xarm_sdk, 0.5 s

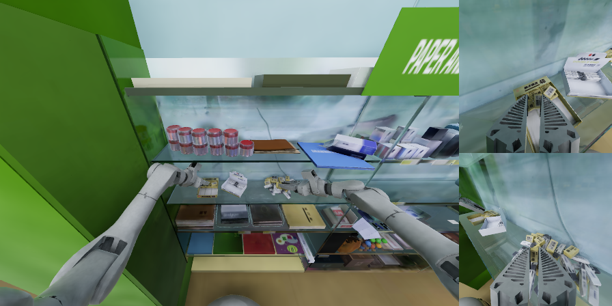R 659 -312 60, 66 55 -51, 63 -77 -1, 20. L 694 181 52, 63 -29 -72, -45 -89 -4, 32. Base. Camera 57 25 638, 87 0 -50, -1 -100 0
right.set_servo_cartesian([658.6, -312.1, 60.2, -178.5, -59.0, 37.9])
right.set_gripper_position(140)
left.set_servo_cartesian([693.6, 180.7, 51.6, -177.1, -43.9, -29.0])
left.set_gripper_position(230)
base.move(0.0, 0.0, 0.0)

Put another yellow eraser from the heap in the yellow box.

right.set_gripper_position(99)
left.set_servo_cartesian([688.4, 170.2, 50.5, -180.0, -44.0, -27.1])
left.set_gripper_position(235)
